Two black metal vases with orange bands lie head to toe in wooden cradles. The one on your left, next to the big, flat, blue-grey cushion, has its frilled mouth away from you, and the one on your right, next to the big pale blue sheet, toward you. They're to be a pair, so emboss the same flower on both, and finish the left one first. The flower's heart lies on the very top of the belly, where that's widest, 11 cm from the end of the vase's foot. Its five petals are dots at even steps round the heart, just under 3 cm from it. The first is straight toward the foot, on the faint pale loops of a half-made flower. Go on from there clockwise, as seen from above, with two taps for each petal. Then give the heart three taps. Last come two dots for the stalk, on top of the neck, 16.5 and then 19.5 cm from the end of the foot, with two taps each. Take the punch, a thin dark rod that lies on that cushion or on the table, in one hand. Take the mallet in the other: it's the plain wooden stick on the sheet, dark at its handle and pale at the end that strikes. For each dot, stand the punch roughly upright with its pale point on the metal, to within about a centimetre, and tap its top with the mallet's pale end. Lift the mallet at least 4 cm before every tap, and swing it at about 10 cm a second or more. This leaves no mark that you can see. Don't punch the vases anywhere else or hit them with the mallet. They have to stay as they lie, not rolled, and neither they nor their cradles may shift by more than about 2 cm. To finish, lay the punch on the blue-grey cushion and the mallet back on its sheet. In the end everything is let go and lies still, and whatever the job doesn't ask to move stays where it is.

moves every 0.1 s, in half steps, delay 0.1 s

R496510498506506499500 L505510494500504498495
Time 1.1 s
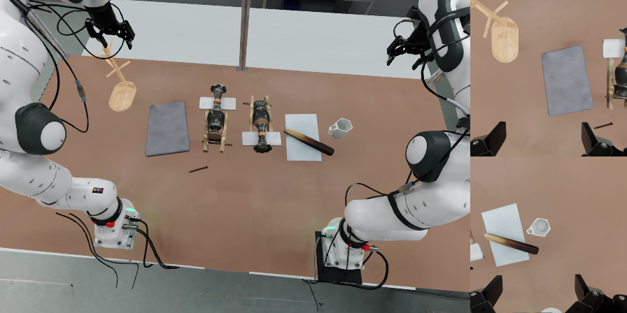C566 R652665418499600494597500476088e632626309 L392667440499600499600501494089e369625328

R492522499514510497500 L513522487500506498495
R483546493512522497500 L527546469500516498490
R470566479510534497500 L542568452498524498495
R457588468506546497495 L558590429496532498490
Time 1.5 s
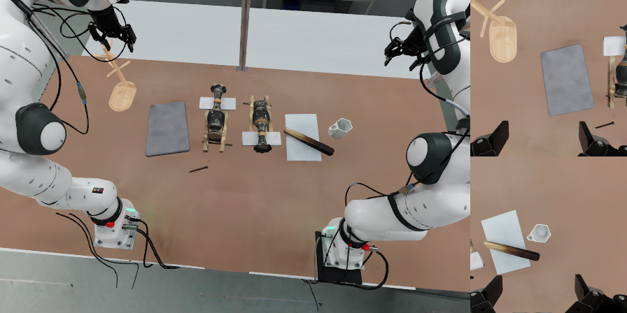C566 R652670420500600498595500470088e631626307 L393672440498600498600501491081e369625328

R449606462504552500495 L566606410496536498495
R446616461504556500493 L570614400496540498490
R446620459504560500500 L567618394496540498495
R448618458504560500500 L565618394496542498491
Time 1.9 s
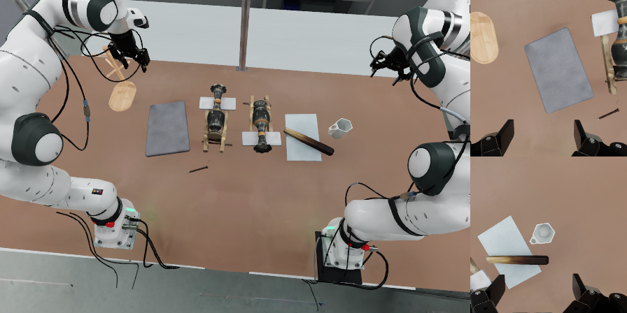C566 R646686418500600498585499447082e629624301 L404688430497600494596501474072e370624321

R448616460504560500500 L563616396496542498495
R449614462504562500500 L562616400498542498490
R447612464506562501500 L562616402498540500494
R447612464506562501495 L562614402498540500490
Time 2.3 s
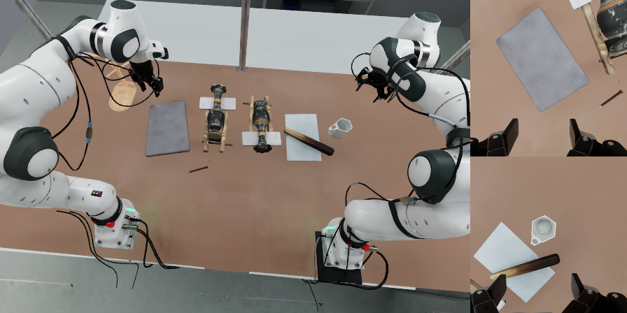C566 R639706415501600497564497423081e627624297 L414708417494599491589501454062e371623315

R447610464506562501495 L562614404496540500495
R449608466506562501493 L562612406496542500491
R449608468504562502500 L562610408496542500495
R449608470504562502500 L565612412496542500490
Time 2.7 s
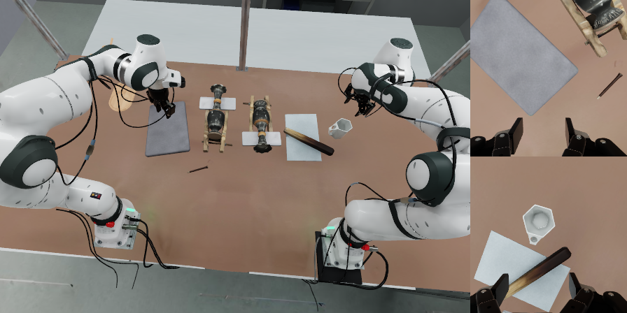C566 R632725412501600498537498407075e626624297 L424726404490599489578501437052e372623313

R450612476504562502500 L567616416496540500494
R450616480504562502500 L569620418494540503491
R450620484502560504500 L569624422494542503500
R453624486502560502500 L570626426494544505500
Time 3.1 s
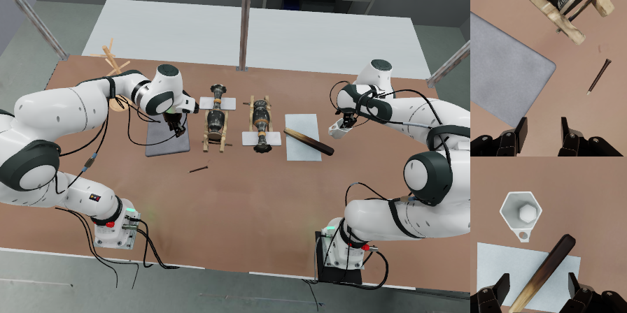C566 R625743408501600499507499400074e625624300 L435744390487599490564500423042e375624315

R453624490502560502500 L568626430497544506500
R453624490502560500500 L568626432497544508500
R455624490500560500500 L570628432497542508500
R459614492500554500500 L567618436497536506500
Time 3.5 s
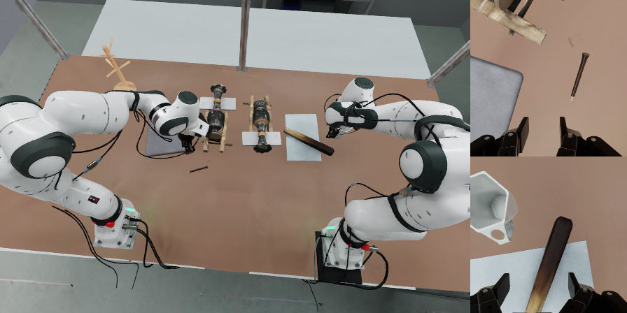C566 R618761405500600499475499403074e626626309 L444763378482598490546500411041e381626324

R461604493502550500500 L563608440499532506500
R472578498502538498500 L551580459498524504500
R478558500502528498500 L544556474500518504500
R490530503502516498500 L534528493502510502500
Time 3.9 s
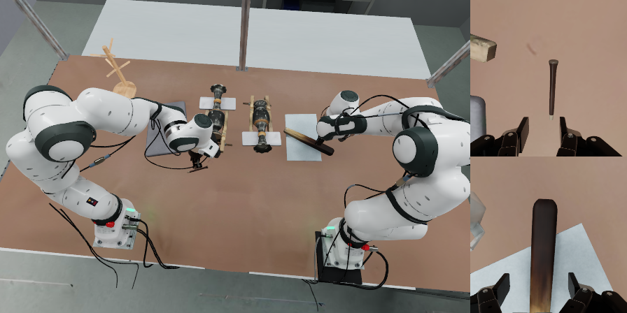C566 R612777403499600499452499412074e627629319 L451779368477597491530499405041e388631336

R499510506502510498500 L523510506504506500500
R503500508 L517500511
R503496510 L511496511
R501496508 L509496511
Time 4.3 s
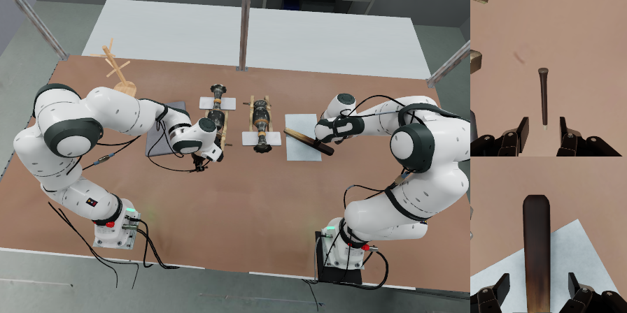C566 R611780402499600498448498415074e627631322 L454782366477597491528498404041e391633339

R501496508 L509496509
R499496508 L509496507
R501498506 L506498503
R500498502 L504500500
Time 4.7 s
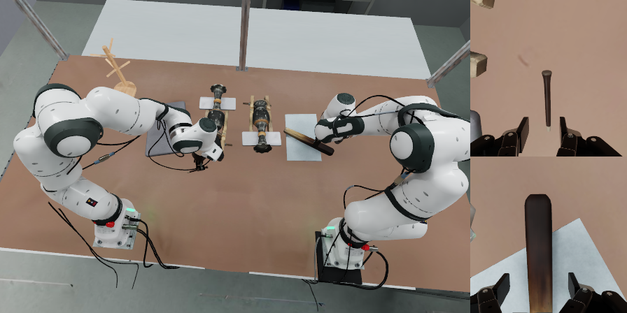C566 R612780403500600499447499415074e627631322 L454781368477597493527499404041e391633339

hold
hold
hold
hold
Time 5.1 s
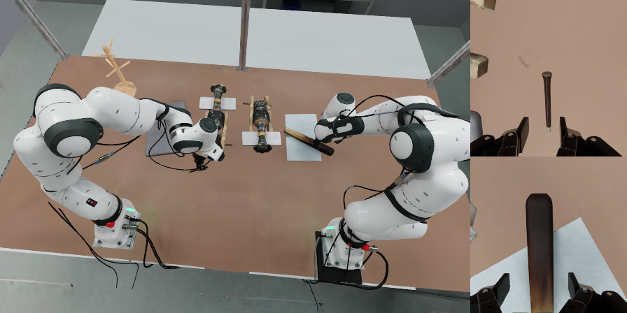C566 R612779404500600499447500415074e627631322 L455781368477597494527500404041e391633339

hold
R500514498 L500514498
R500528498502498502500 L502528496498498502500
R500554498 L504548496
R499576494 L506566495
R499574494 L506562497
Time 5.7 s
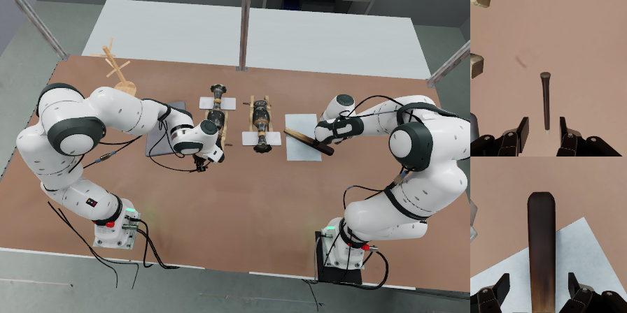C566 R612781404500600501448501415074e627631323 L454783367476597494527501404041e392634341

R497564494 L506554499
R496540498 L504532504
R496520502 L505514508
R497506506 L503502510
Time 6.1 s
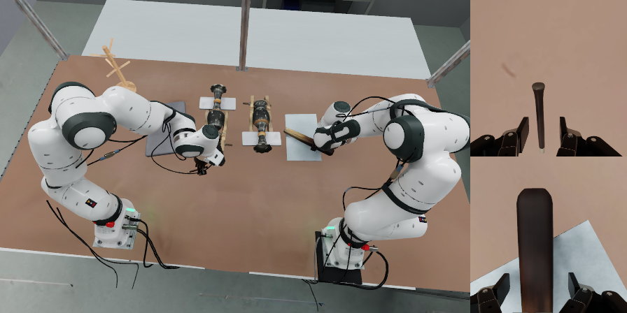C566 R612791403500600500448500415074e627635331 L455792366476597492528499404041e396638347

R499502506 L501496508
R498502504 L499496508
L499496506
L499496506
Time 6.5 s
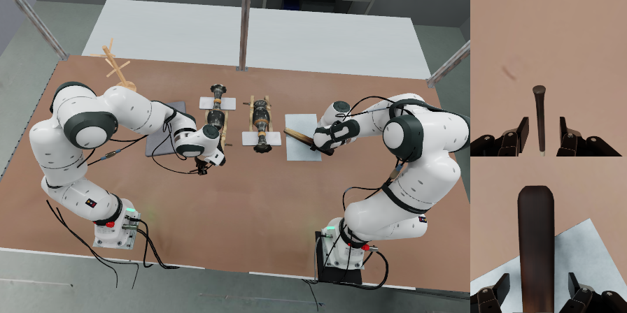C566 R612791403499600501448500415074e627636331 L455792366476597492528499404041e396639347

L498496504
L498496502
L498496502
L498496500
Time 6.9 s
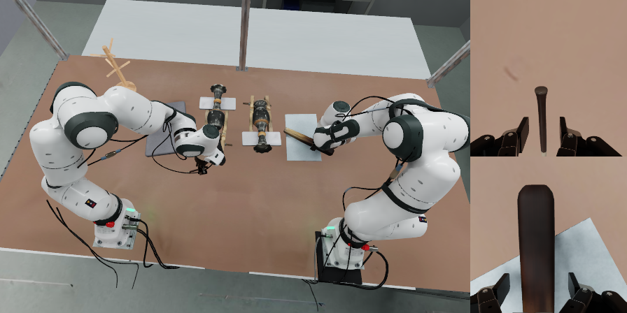C566 R612791403499600501448500415074e627636331 L455792367476597492528499404041e396639347

L498496500
L498496500
L496496500
L496496500
L496496500
L496498500
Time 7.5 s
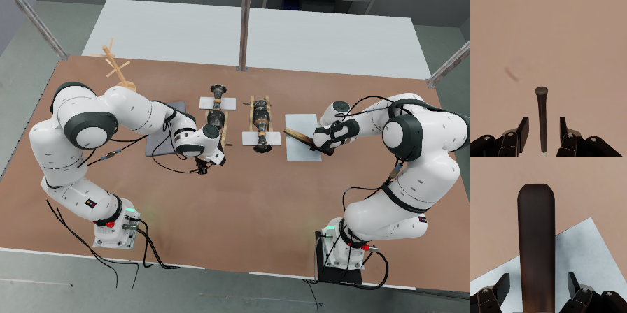C566 R611792403499600501448500415074e627636332 L456792367476597493528500404041e396639347

L496498498
L496500498
L496500496
L496500496
L496500498
L496500498
hold
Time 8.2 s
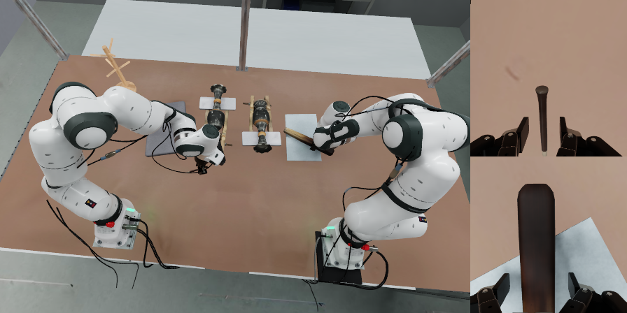C566 R611792403499600501448500415074e627636332 L455792367476597493528500404041e396638347

L498500500500500500477
L500500500500500500477
L500500500500500500479
L500500500500500500495
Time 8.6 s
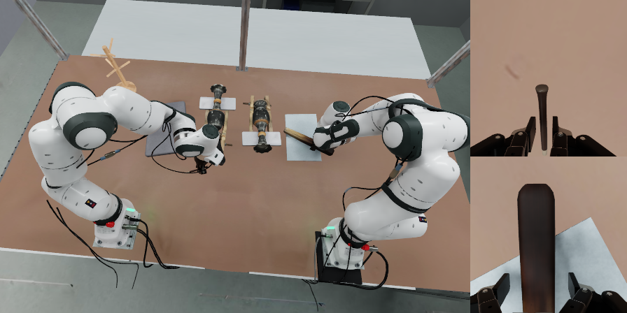C566 R611792403499600501448500415074e627636332 L455792367476597493528500404021e396638347

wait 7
L500504500
L500510500
L502514500
L502520500
L506524499
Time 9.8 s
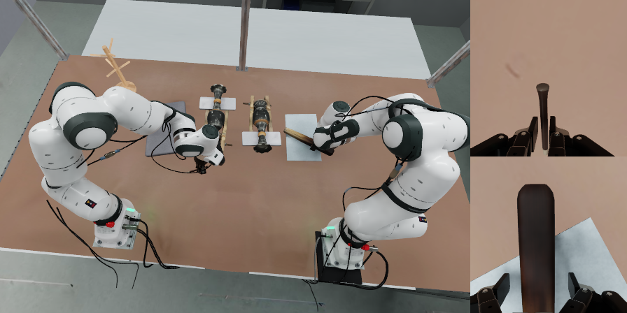C566 R612792403499600500448500415074e627636332 L454792367476597493527500404018e396638347

L506528497
L508530497
L510534495
L512538495
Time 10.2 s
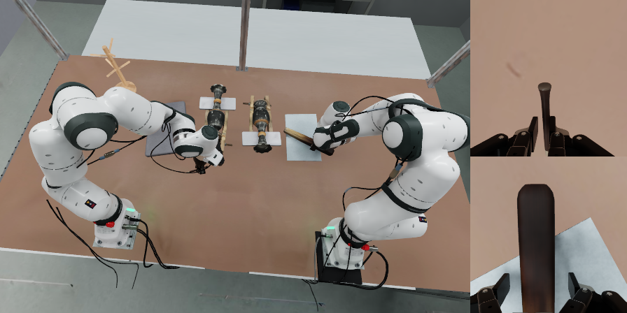C566 R612792403499600500448500415074e627636332 L454793368476597494526501404018e396638346

L511540493
L500500500500500500500
hold
hold
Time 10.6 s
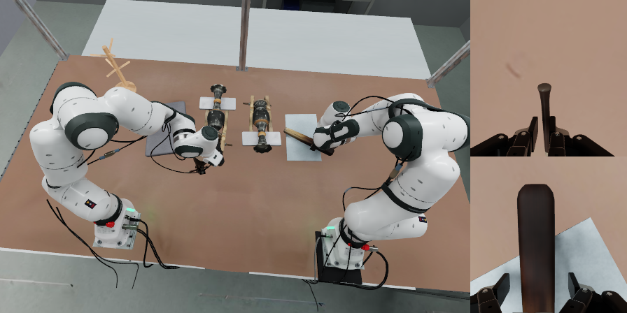C566 R612792403499600500448500415074e627636332 L454794368475597495526501403018e397639347

hold
R500498500500498498460 L500500500500500500482
R500498500500498498460 L500500500500500500482
R500498500500500500460 L500500500500500500484
R502498500500500500460 L500500500500500500489
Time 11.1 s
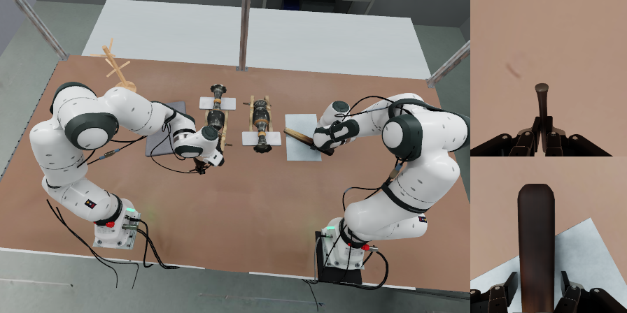C566 R611792403500600500449500414048e627636332 L454794368475597495526502403011e397639347

R502498500500500500460 L500500500500500500489
R502500500500500500461 L500500500500498500489
R502500500500500500461
R502500500500500500461
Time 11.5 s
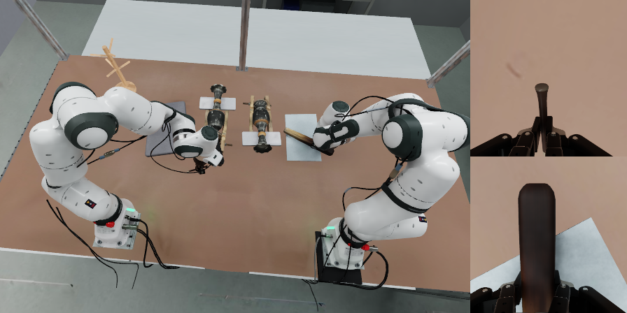C566 R611792403500600500449500414038e627636332 L454793368476597495526501403011e396639347

hold
hold
hold
hold
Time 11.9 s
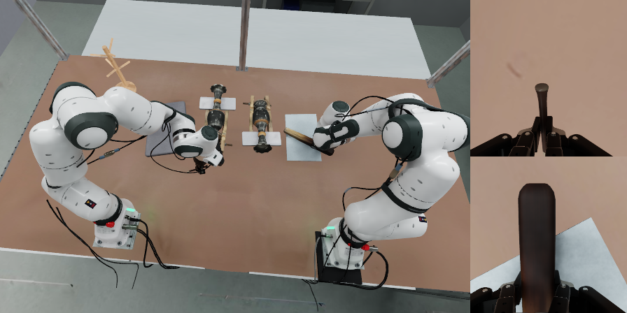C566 R611792403500600500449500414038e627636331 L454793368476597495526502404011e396638347

R502486500 L500490498498498498490
R500472500 L500478498496496498490
R496444502502494498490 L499452506498498496490
R489418507504488498490 L497428510497500494490
R475396512510474497490 L492400525499504488490
R463384513514462495490 L485384537501510484490
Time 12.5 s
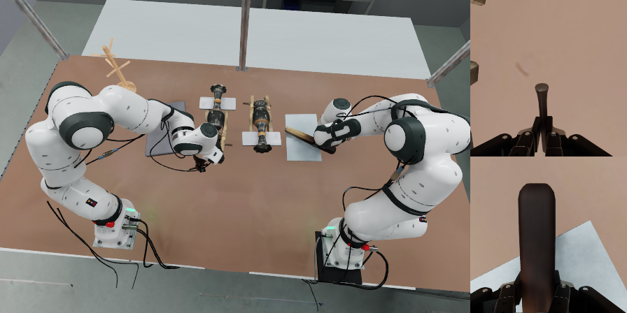C566 R612786404502600500451501413038e627634327 L454789370478597495527501404011e393636345

R453384514520450494490 L477378556504516476490
R449392510524442494490 L472380569506518471490
R449400509526436494490 L471384577505520467490
R451406510526434496490 L475390580505520465490
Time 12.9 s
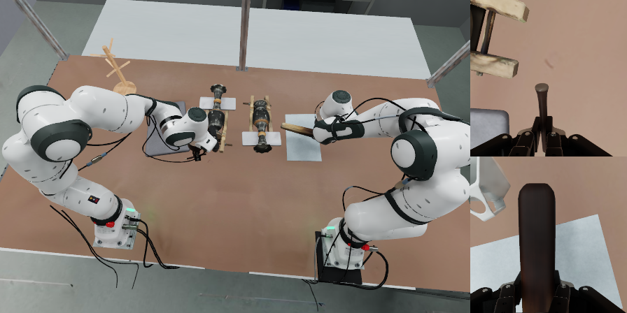C566 R606770408504599510473511404038e624628316 L452772379488599497521500402011e385629333

R447410517528432498490 L479398586505522463490
R444414521530434501490 L482406592505522463490
R436420526530434503490 L483422602505520463490
R432426528531434505490 L485434610505520463490
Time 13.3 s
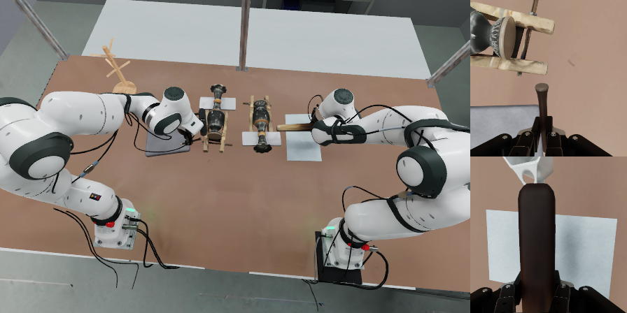C566 R598758411500597523507523403038e622625306 L448758392503600500511499401011e378625321

R427434533531434507490 L488448617503520462490
R427438536531434509490 L493454625501520462490
R427442538531436511490 L496454633501520462490
R431444540529438512490 L500458639499520462490
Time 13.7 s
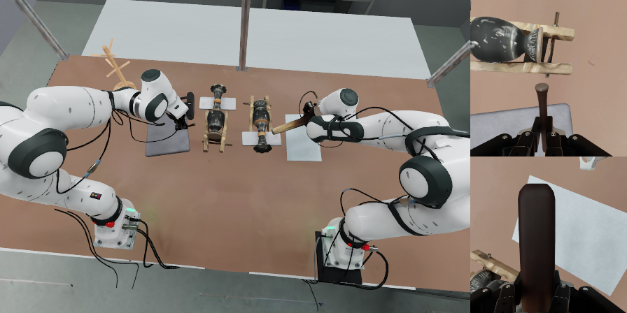C566 R587749415486593533538536414038e622624301 L442750408518598501502501400011e375624321

R449454537523456508490 L513476603495516470490
R447450541523456510490 L515480607493516468490
R442448545523450512490 L516480615493518466490
R432446548523442516490 L510474634495520462490
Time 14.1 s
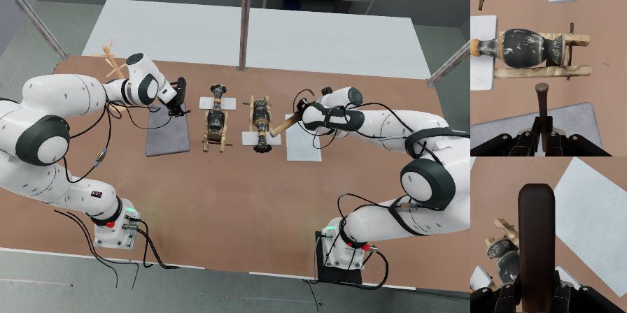C566 R578743418471589537556547431038e622624301 L438745422530595499495501400011e374625327

R424442555522438518490 L501470648495520460490
R429448556520444518490 L503472644495518462490
R435456556518450519490 L506476636495518464490
R450476553513462515490 L516484611495514468490
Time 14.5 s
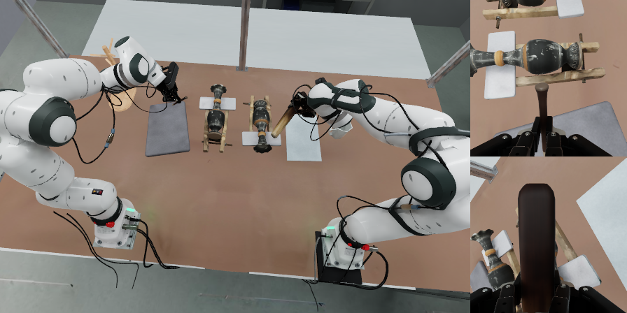C566 R568733422452582533569558456038e622624301 L434741439543590494487499401011e372628339

R462490547509472511490 L520488591498512472490
R477502540506484505490 L526492564498508478490
R487508535504494504490 L526494544501506484490
R495508531 L525494530501504486490
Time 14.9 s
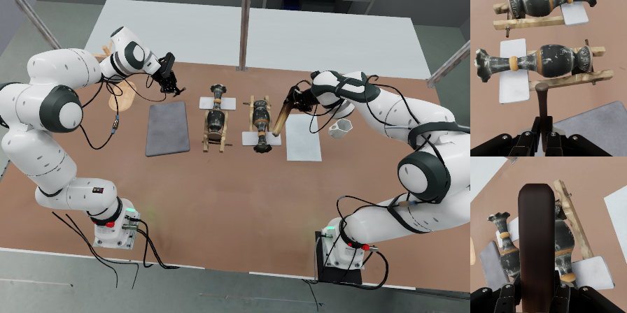C566 R563730425444578527572563469038e622625304 L433740449549587490482498402011e371632348

R496508526 L522494524501504488490
R496506526 L522494522501504488490
R496506526 L520494522503504488490
R498506524 L518498523501502490490
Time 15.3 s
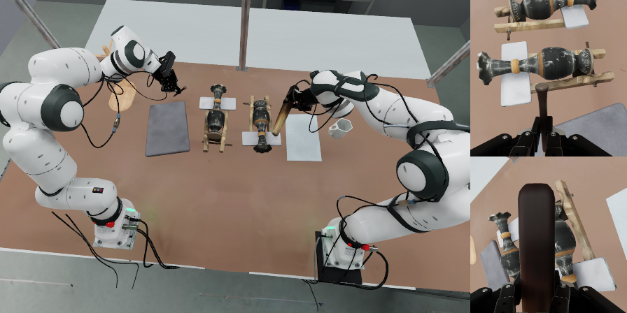C566 R562730425443577528571563470038e621625306 L434739450550586489482498402011e371633350

R502508520 L512502517501502494490
R501506512 L507504511
R501502506 L504502504
hold
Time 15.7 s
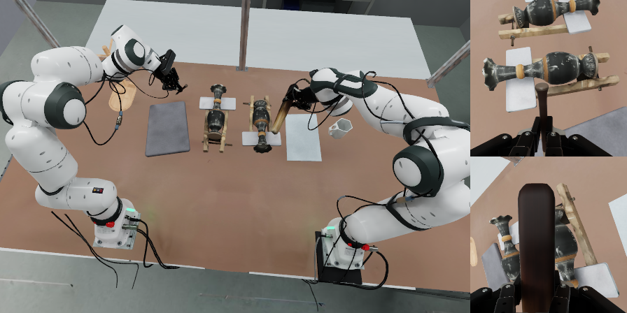C566 R562731428443577528571564470038e621626308 L436739452553584489480500402011e371634352

R498496496 L500496496
R500496496 L498496496
R502496496 L496496496
R504496496 L496496496
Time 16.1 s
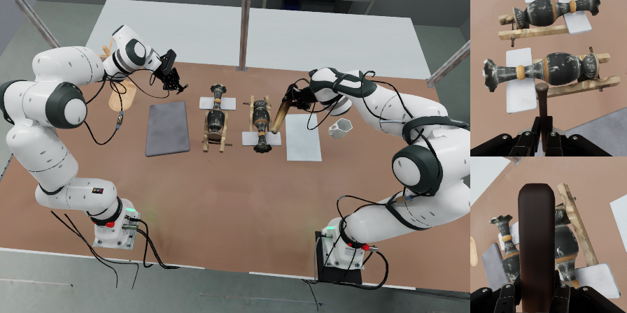C566 R562731429442577528571564470038e620626309 L437739453554584489480500402011e371635353

R504496496 L498496496
R504496496 L498496496
R504496496 L497496494
R501496494 L497496494
R501498494 L497496494
R501498494 L497498494
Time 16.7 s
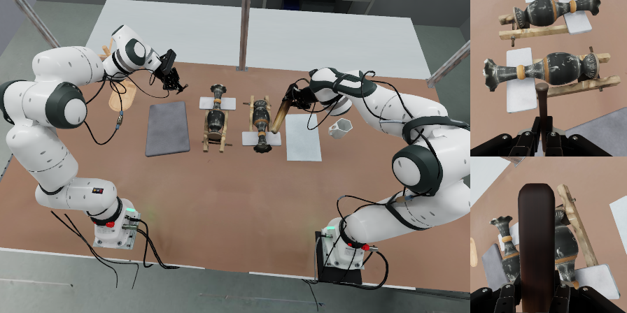C566 R562731429443577528571564470038e620626309 L436739453554584489480500402011e371635352

R501498494 L497500494
R501498494 L497502494
R501498494 L497504494
R501500494 L498504496
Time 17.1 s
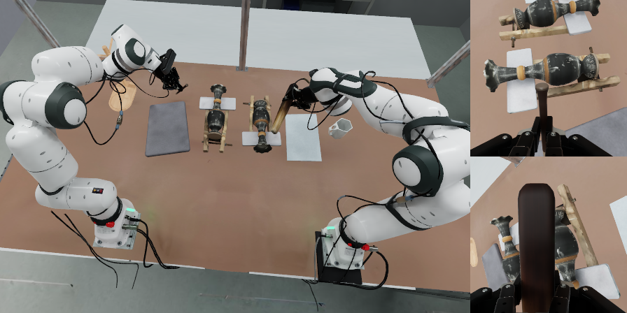C566 R562731429443577529571564470038e620626309 L436738452554584489480500402011e371635352

L498502496
hold
hold
hold
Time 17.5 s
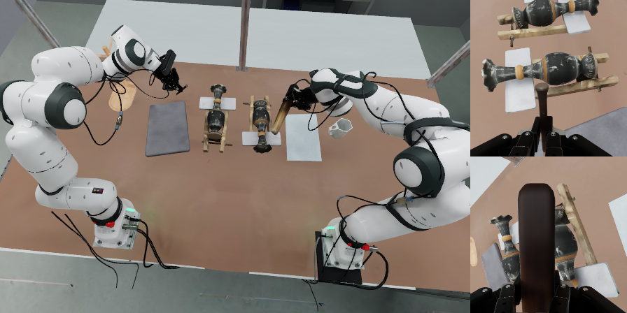C566 R562731428443577528571564470038e621626308 L436739452553584489480500402011e371634352

hold
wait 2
R487496509502500504490 L506502499500498496490
R475492514505500510490 L514504497497498492490
R448482529510498519490 L529506487496500482490
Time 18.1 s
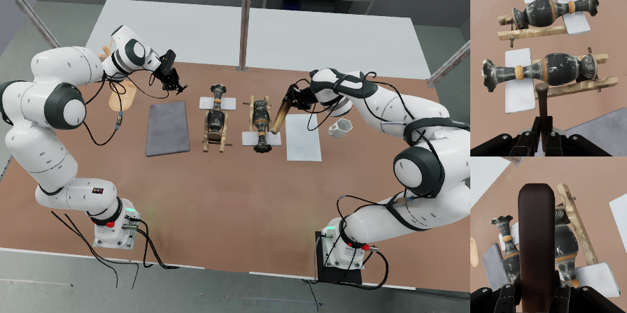C566 R562731428442576529570565470038e621626308 L437739451554583489481499402011e371634352

R425476543516496527490 L544508480496500474490
R395468563521494534490 L560510471495502466490
R374468577524494540490 L571514466493502460490
R359472589524492544490 L577516463492502457490
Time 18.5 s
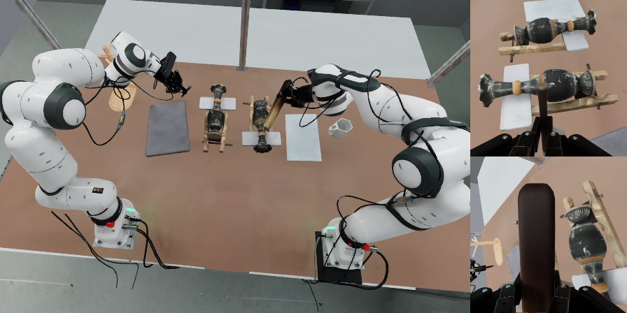C566 R551724431431564536558577475038e619626309 L443739448565575488482499402011e371634352

R354474595526492548490 L579518463492504455490
R354476599526492548490 L581518465492504453490
R354476601526492548490 L583518467490504453490
R354474603528492548490 L584518469490504453490
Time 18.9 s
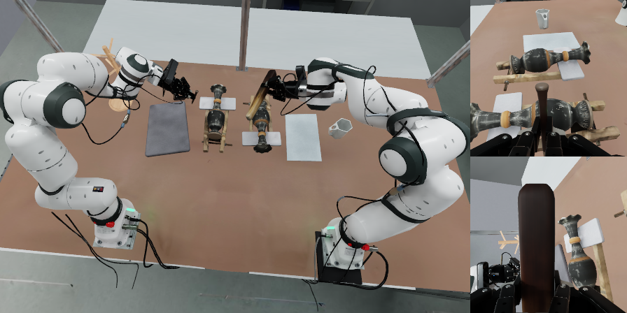C566 R531717440418539541537592486038e615631319 L455740441580558485482500402011e371635354

R354472601528492550490 L584516469490504453490
R354478601526494546490 L582524471492502457490
R354486601524496540490 L582530471493502460490
R364500594519496530490 L572538476495502470490
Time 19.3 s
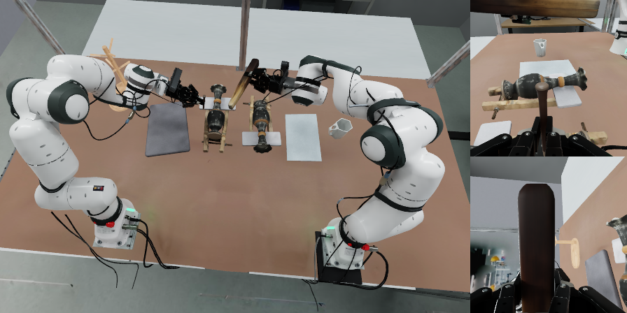C566 R511710450410513542513599499038e610639332 L466742435590540483482499402011e371639359

R373510587516496523490 L566542478496502476490
R400518573511498515490 L551536488497502484490
R423522563509500509490 L542530494499502488490
R454522546508500503490 L530518503499502492490
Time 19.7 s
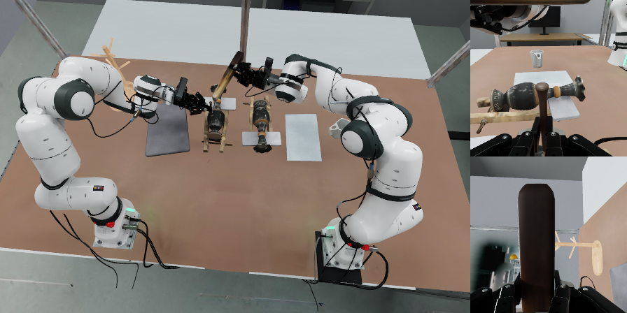C566 R495709458409501541502600504038e603650343 L474748430593531482481499402011e371644364

R475520536506502501490 L523508510
R486520527 L521504514
R492520523 L519502516
R492520519 L519502516
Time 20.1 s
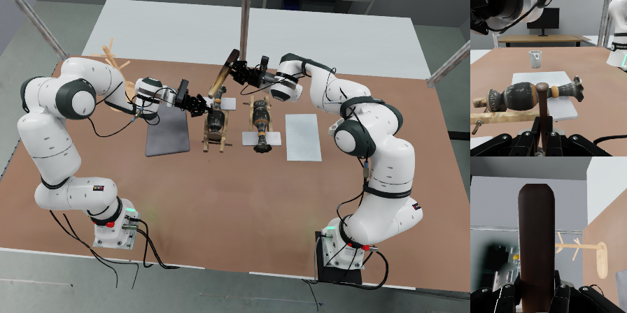C566 R490709462409498540500600505038e601654346 L475750428594530481481498402011e371645366

R491522517 L519502516
R491522515 L519504514
R491518513 L513506511
R495510508 L509506507
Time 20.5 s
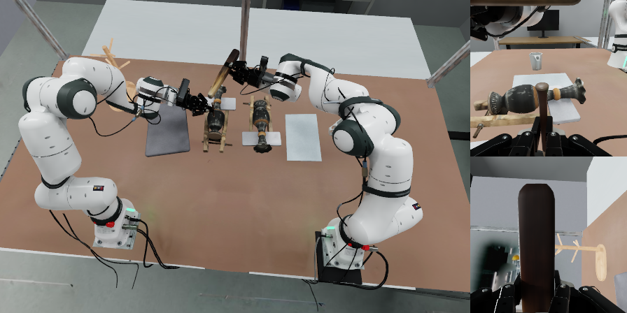C566 R490711463409498541500600506038e600656347 L477749430594528481480499402011e371646367

R496502504 L502504504
R500496500
R504494498 L498498498
R504496498 L498496496
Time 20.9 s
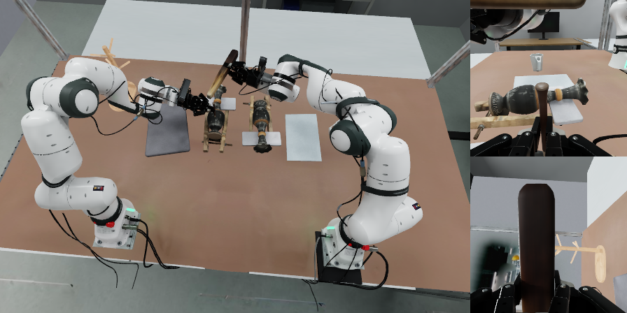C566 R489712465409497541500600507038e599658348 L478750431594527481480499402011e371648369

R504498496 L498496496
R504498496 L498496496
R503498494 L496496496
R503498494 L496496496
R503498494 L496496496
R503498494 L496496496
R503498494 L496496496
R503498494 L496498496
R503498494 L496498496
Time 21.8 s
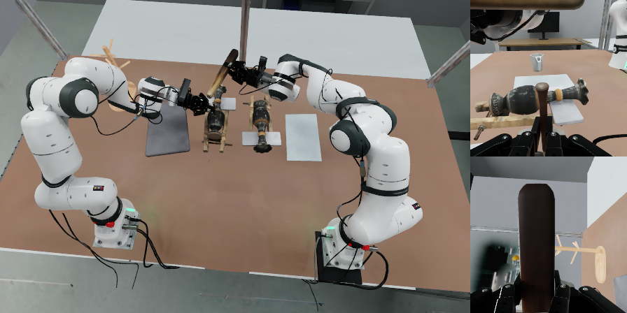C566 R489712465409497541500600507038e599658348 L478750431594527481480500402011e371648369

R502498496 L495500494
L495502494
L497502494
L498502496
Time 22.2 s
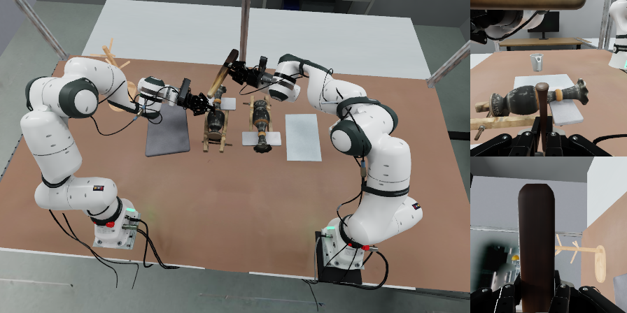C566 R489711464409498541501600507038e600657348 L478750431594527481480500402011e371647368

hold
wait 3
R500518502 L498508502
R498536504 L496518504
R498550504 L498524504
